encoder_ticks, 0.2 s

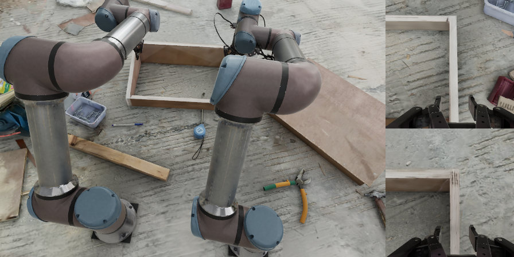R joints 85 -57 78 -120 -89 -188, 745 -165 133, 15 1 -99, 6 -100 0, 50. L joints 87 -56 73 -105 -90 -6, 711 332 134, -3 0 -100, -6 100 0, 50. Camera -141 -34 920, 53 4 -85, 11 -99 3
3017,1398,2937,684,1036,-87,50,3034,1413,2874,858,1021,1977,50

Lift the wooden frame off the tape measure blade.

3014,1386,3007,579,1043,-83,50,3034,1426,2890,830,1021,1976,50
